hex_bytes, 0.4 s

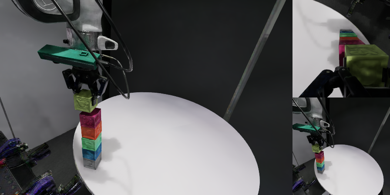R -165 262 430, -3 100 -2, -99 -3 17, 49. Camera 573, 6 46 88, 99 -13 0

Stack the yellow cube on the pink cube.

7FD80284B7FC7FF808E70
